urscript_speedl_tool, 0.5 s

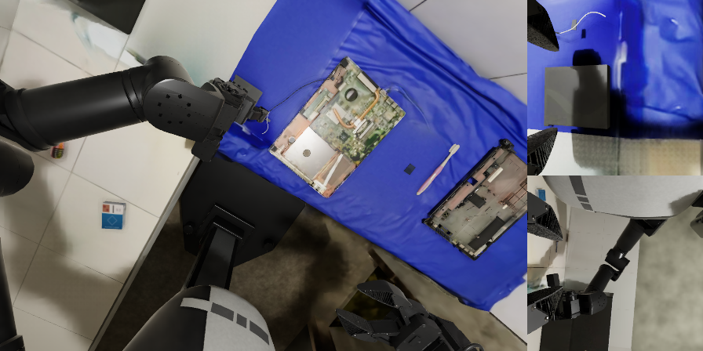R 152 342 -316, -87 -7 49, 49 -8 87, 59. L -49 678 44, 10 98 15, -84 0 54, 92. Camera 709, 0 97 -25, 100 0 0

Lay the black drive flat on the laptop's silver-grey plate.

speedl(in_tool([0.000, 0.000, 0.000, 0.00, 0.00, 0.00]), a=5) # right
rq_move(90) # right
speedl(in_tool([0.007, 0.014, 0.004, 0.00, 0.02, -0.01]), a=5) # left
rq_move(0) # left
